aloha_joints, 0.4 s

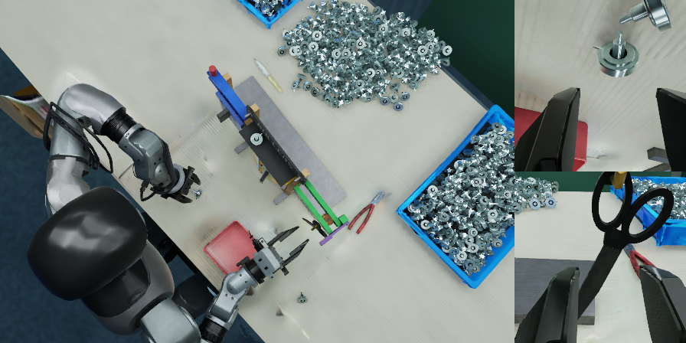R joints 8 -22 17 -15 12 -15 -24, 273 -191 93, 99 -12 0, -12 -99 4, 28. L joints -79 63 -78 -40 77 -56 -32, 172 50 50, 15 -34 -93, 92 38 1, 37. Camera 201 -133 1013, 11 12 -99, 72 -69 0
[-1.384, 1.106, -1.366, -0.691, 1.338, -0.984, -0.562, 0.45, 0.148, -0.377, 0.300, -0.262, 0.205, -0.258, -0.419, 0.35]

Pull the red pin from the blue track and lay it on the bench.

[-1.385, 1.111, -1.365, -0.693, 1.337, -0.986, -0.561, 0.46, 0.089, -0.296, 0.272, -0.143, 0.491, -0.406, -0.257, 0.34]
